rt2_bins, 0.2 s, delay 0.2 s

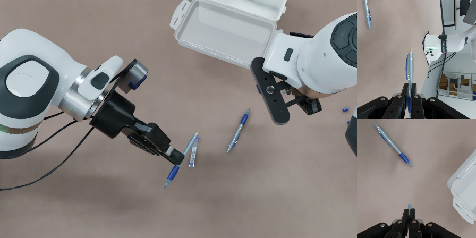R 388 -251 139, 36 -7 -93, 87 37 31, 5. L 224 -5 160, -43 -80 -41, -26 -32 91, 8. Camera 0 -3 799, 43 -1 -90, 0 -100 1

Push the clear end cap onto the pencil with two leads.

0 125 150 132 133 130 153 255 128 128 128 128 128 128 240
